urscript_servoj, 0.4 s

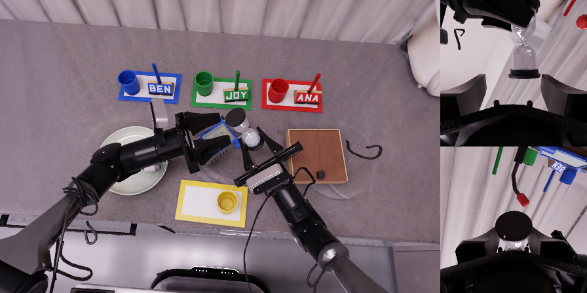R joints 25 92 -37 -10 -53 -14, 397 -87 179, 86 52 3, -47 81 -35, 41. L joints -19 104 -67 63 -59 -75, 388 -15 237, 36 -93 6, 86 30 -42, 67. Camera 152 -26 762, 35 1 -94, 5 -100 1
servoj([0.4315, 1.6111, -0.6510, -0.1703, -0.9209, -0.2390]) # right
rq_move(133) # right
servoj([-0.3302, 1.8141, -1.1709, 1.1066, -1.0336, -1.3132]) # left
rq_move(55) # left

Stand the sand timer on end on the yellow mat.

rq_move(255) # right
servoj([-0.3316, 1.8122, -1.1660, 1.1090, -1.0248, -1.3164]) # left
rq_move(52) # left
